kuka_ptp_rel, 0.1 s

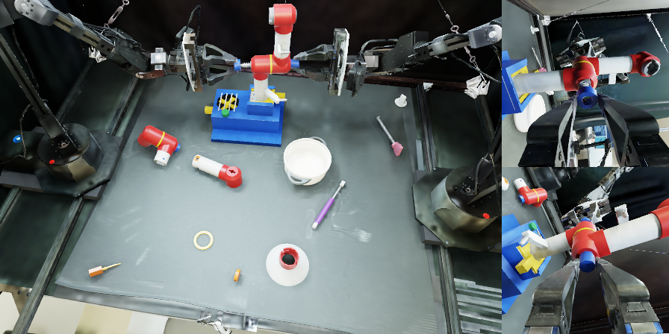R joints -56 15 34 111 74 147, 239 -62 206, -16 99 0, 32 5 95, 19. L joints 48 4 53 44 -66 -110, 212 91 205, 16 -99 2, -3 2 100, 25. Camera -426 -59 777, 53 9 -84, 15 -99 -2

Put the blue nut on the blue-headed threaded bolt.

R: GRIP(0.0)
L: PTP_REL {A1 -0.05, A2 0.15, A3 -0.28, A4 -0.06, A5 0.14, A6 -0.07}
L: GRIP(0.0)
